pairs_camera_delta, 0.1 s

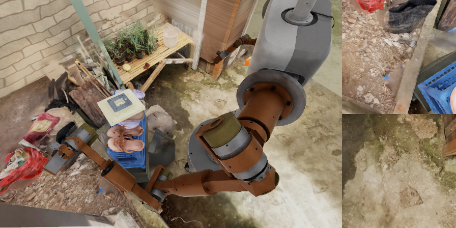R 378 -435 1549, -29 17 94, 74 -58 33, 83. L -430 155 766, -50 18 85, 47 -77 44, 83. Base. Camera 1300, 0 -50 -86

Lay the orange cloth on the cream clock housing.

R: position x=+0 y=+0 z=+0 rotation rx=+0.1 ry=+0.0 rz=+0.0 grip=+1 | L: grip=+1 | base forward=+1 left=-8 turn_left=+1.1
